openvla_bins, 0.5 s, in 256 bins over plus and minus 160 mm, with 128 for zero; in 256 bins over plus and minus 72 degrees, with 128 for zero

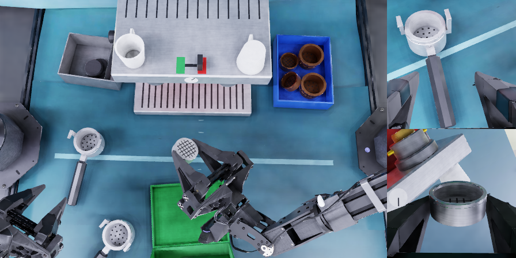R -12 40 623, -67 -68 29, -68 42 -60, 43. L -272 128 660, 42 -60 68, 88 45 -14, 46. Camera 801, -1 -27 -96

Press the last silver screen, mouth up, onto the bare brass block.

123 113 148 97 87 146 0 133 123 180 120 120 106 169
